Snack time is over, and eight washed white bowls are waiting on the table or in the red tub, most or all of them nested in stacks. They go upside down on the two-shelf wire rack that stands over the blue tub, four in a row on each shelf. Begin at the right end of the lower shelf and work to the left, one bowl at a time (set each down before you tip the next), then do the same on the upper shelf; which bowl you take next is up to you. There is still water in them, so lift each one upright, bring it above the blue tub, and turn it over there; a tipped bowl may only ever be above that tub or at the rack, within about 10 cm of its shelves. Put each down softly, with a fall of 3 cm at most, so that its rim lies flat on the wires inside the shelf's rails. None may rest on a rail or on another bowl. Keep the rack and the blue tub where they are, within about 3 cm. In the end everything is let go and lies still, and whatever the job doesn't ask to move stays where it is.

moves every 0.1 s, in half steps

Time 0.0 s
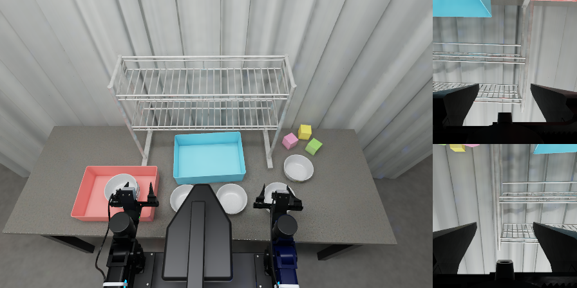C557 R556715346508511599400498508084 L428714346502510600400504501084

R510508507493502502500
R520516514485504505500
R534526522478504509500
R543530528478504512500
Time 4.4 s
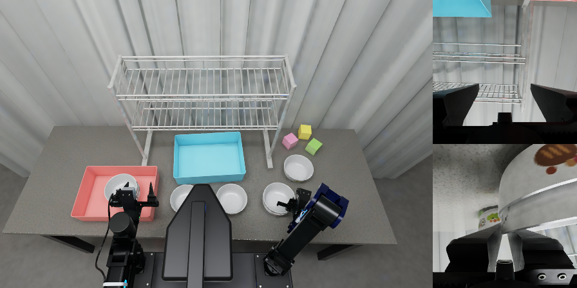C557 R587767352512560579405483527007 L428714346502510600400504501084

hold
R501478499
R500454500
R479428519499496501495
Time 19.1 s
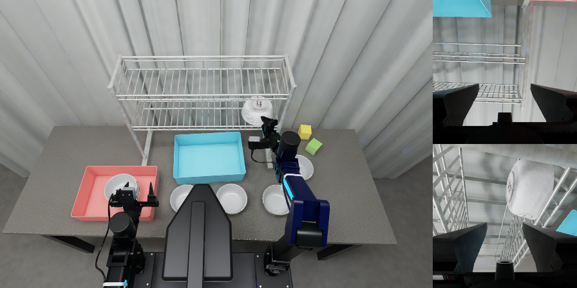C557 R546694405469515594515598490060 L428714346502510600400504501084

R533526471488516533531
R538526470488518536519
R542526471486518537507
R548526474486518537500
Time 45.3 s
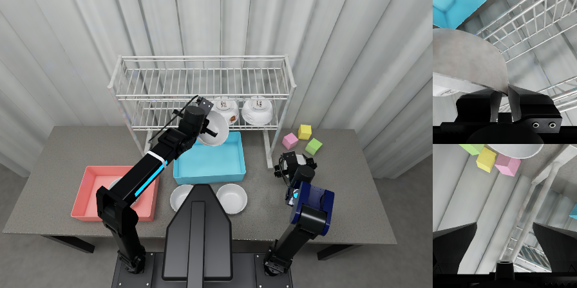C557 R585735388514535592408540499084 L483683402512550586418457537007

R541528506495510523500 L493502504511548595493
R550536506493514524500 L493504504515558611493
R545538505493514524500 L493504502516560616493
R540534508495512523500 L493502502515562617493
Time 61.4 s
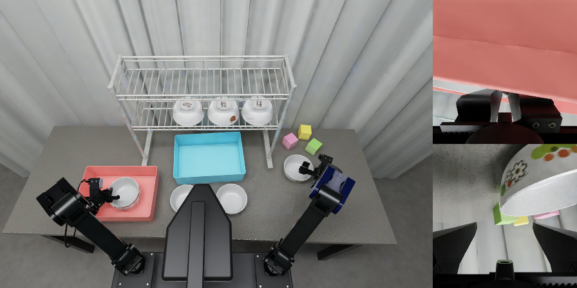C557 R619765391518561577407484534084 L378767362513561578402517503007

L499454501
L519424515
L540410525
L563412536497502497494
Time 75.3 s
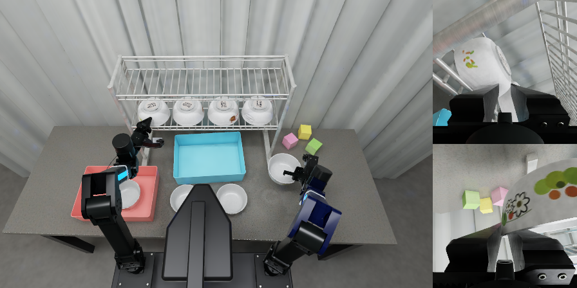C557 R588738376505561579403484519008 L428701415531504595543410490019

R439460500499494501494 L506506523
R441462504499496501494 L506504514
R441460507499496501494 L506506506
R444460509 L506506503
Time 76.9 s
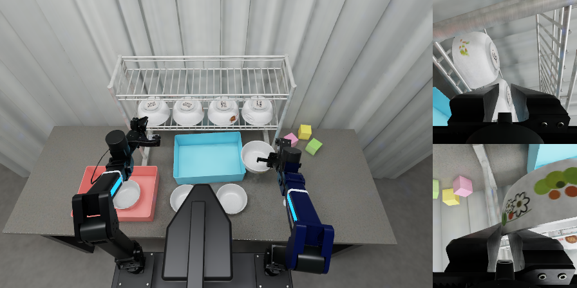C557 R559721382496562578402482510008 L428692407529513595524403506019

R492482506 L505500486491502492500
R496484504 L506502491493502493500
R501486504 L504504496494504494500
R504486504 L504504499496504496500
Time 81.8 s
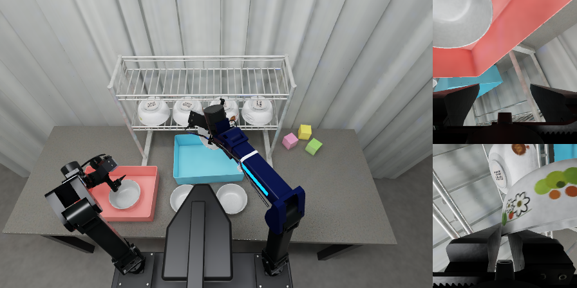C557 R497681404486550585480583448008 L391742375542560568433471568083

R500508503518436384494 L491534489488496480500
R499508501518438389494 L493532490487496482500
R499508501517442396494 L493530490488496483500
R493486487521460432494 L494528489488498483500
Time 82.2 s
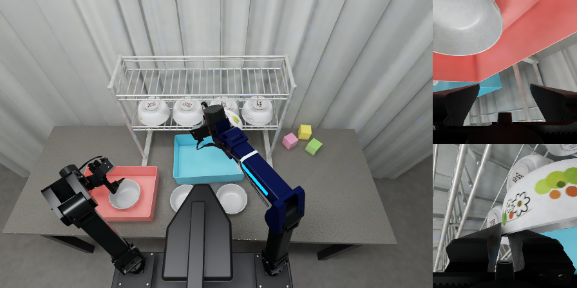C557 R496681404486550586551578463008 L388748374545561565428483567083

R488464472526476464494 L494526492490498485500
R485440463532484484494 L497522492491498486500
R487432462537488488494 L500520492493498487500
R492454473528492491494 L501514493496500490500
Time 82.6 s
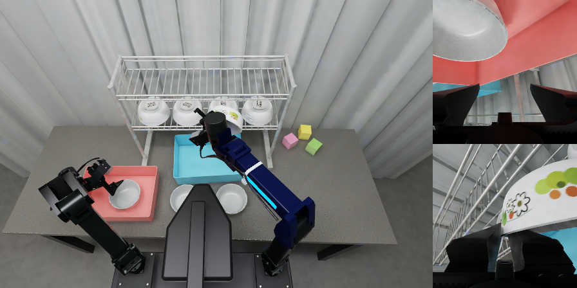C557 R493670396480534592562577485008 L386752373548562562425491566083

R491456475528492491494 L501512493496500490500
R491448472531492491494 L500514494497498489500
R491456478525492491494 L503512494496498490500
R494448480530492492494 L503514494496500490500
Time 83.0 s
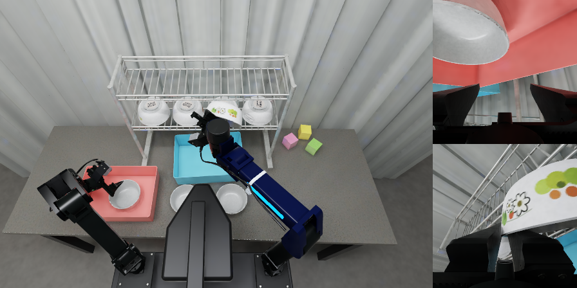C557 R491661391476518595565576502008 L385755372549562561424496565083

R493446476532490490494 L500514494496500490500
R490436476541488489494 L500520492494498489500
R491430480544488489494 L500518492493498487500
R498438493544488489494 L500518494493498487500
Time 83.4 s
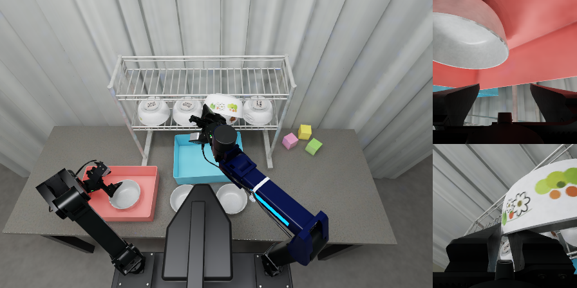C557 R490649387469496595568569525008 L383758372550562560423502563083

R503444500542488488494 L501518493493498487500
R519456515544488487494 L501518493494498486500
R530466524544488487494 L500518492494498486500
R546490533535492487494 L501516493494498489500
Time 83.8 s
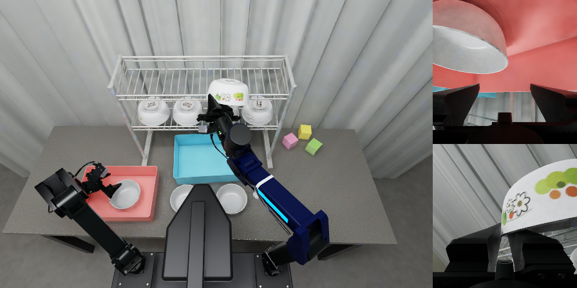C557 R496641391462474589569556546008 L382761371553562558422509562083

R550510535525492488494 L504514493496498490500
R556518537521494490494 L503512494496498490500
R531514522513496493494 L504508496497500492500
R533514518510496493494 L506508494497500492500
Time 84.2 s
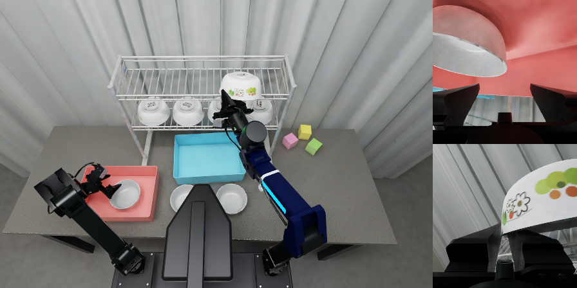C557 R505642397459466585570547553008 L381763371554562557421512560083

R547516520510496493494 L506510494497500492500
R566524530510500493494 L504512493496498490500
R543520519506500494494 L506508494497500492500
R536518515504498496494 L507504496498500493500
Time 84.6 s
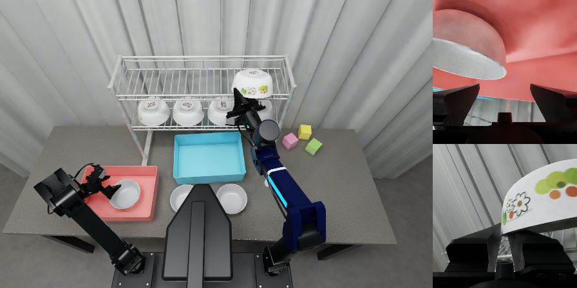C557 R515645401458463583572542555008 L380765370554562557421516559083

R547520520506498494494 L508502497
R561526529506500494494 L508500497
R543524522 L508500497
R523524519 L508502497
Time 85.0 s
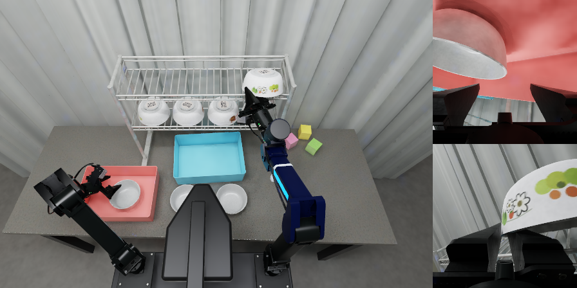C557 R525648405457462582573539556008 L381765370555561557421517559083

R514524520 L507502496
R516524521501502499494 L506500497
R514518520
R513512515
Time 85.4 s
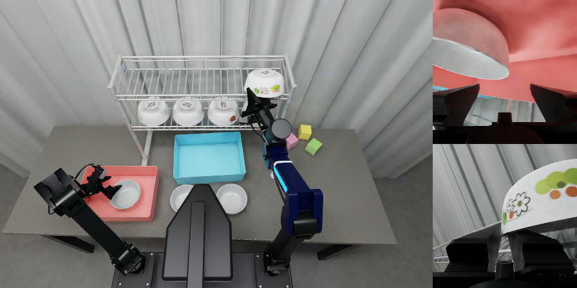C557 R527652409457462582573539557008 L382765370556561556421518559083

R510512513
R509510511
R509512511503500497494
R510512513
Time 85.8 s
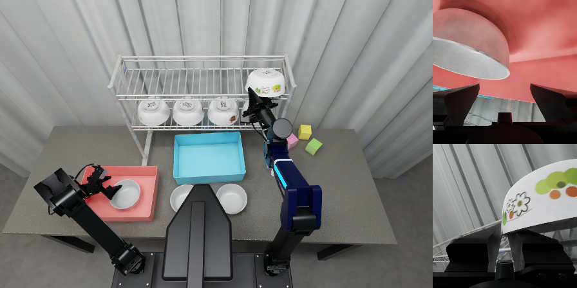C557 R529654411456462581573538557008 L382765370556561556421518559083

R509512511
R506508506
R504504504
R503504503
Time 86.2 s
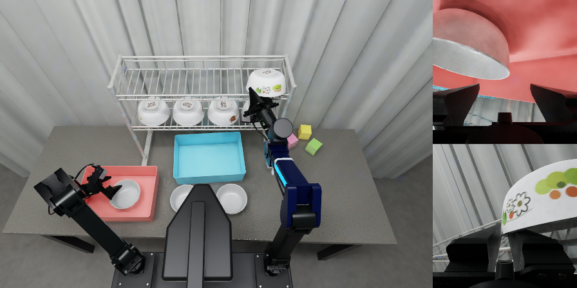C557 R530654412456461581573537557008 L382765370556561556421518559083

R503506503
R503506503
R503506503
R503506503
R501504501
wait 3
R501504501497500500514
R501506501494500500513
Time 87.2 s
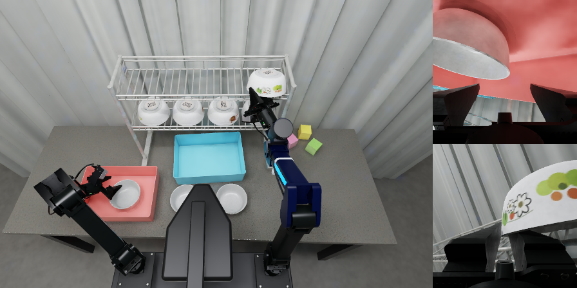C557 R530654412456461581573537557014 L382765370556561556421518559083

R500512494492500500509
R498518487489500500500
R500520480489500500500
R500522477489500500500
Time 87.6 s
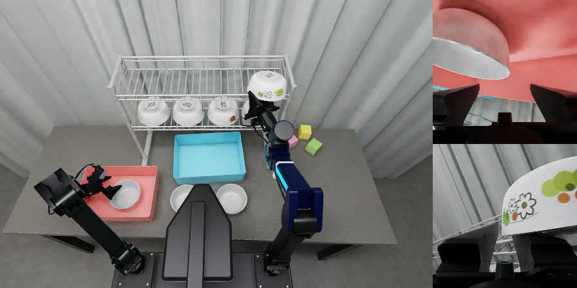C557 R530657409456465583573540555019 L382765370556561556421518559083

R500534472493500502500
R499546469
R519534457486502509500
R537516447476502519500
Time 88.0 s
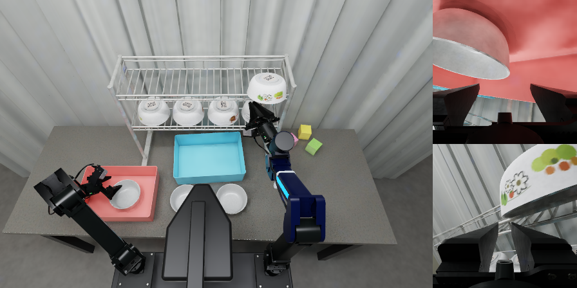C557 R532662401457469585572544553019 L382765370556561556421518559083

R535502458479502519500
R538506467472500520500
R547508462464500523500
R536504468471498519500
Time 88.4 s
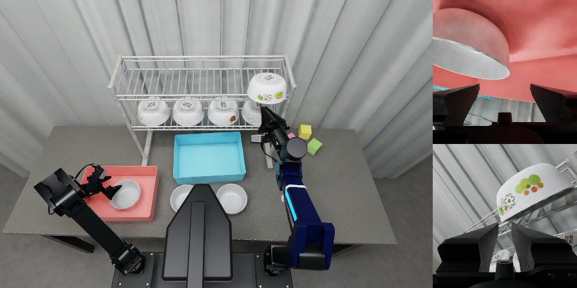C557 R541659393462475589567559545019 L382765370556561556421518559083

R520488488469496520500
R516474504462498525500
R512468528461500529500
R507488554458500532500
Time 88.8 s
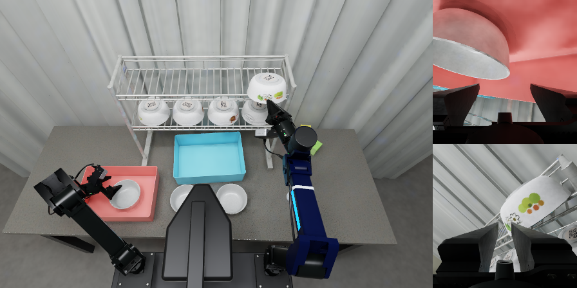C557 R543651395464486592558574534019 L382765370556561556421518559083

R503518575455500532500
R501520576458502532500
R499516550471502522500
R498514548483500512500
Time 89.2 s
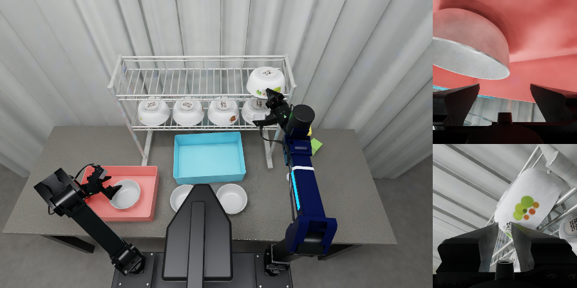C557 R544652408466499594546587518019 L382765370556561556421518559083

R497510561492500506500
R497512558494500503500
R496512544494500503500
R498504523
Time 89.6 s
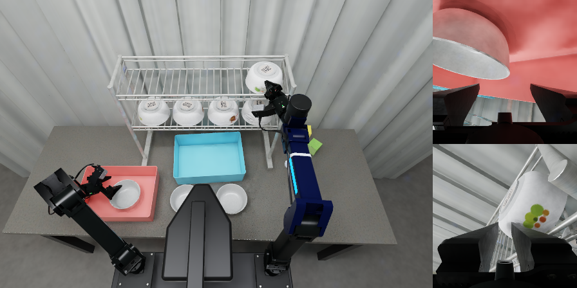C557 R544653418466499594545587517019 L382765370556561556421518559083

R497502509
R498490482485500516500
R498476459474502527500
R500458439469504534500
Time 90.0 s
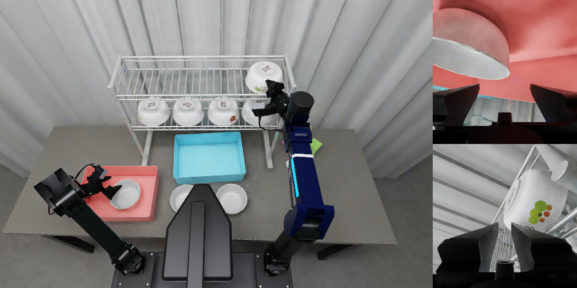C557 R544649413467504594537592509019 L382765370556561556421518559083

R500454431467504537500
R499482458474502524500
R498508484483500512500
R497522500489500506500
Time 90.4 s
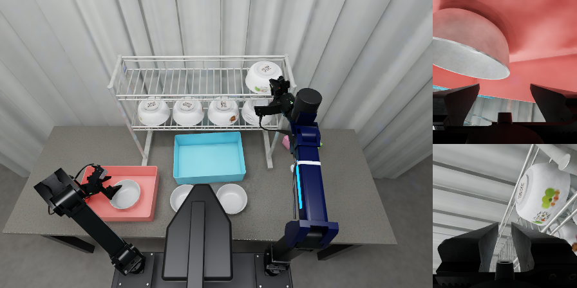C557 R545642406467509594526596500019 L382765370556561556421518559083

R497516500493500504500
R499512499494500503500
R499510499494500503500
R499506499
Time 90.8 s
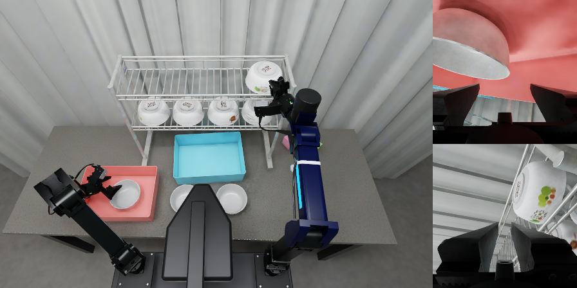C557 R545644406467511594525597498019 L382765370556561556421518559083

R499504499
hold
hold
hold
R497520497494502509540
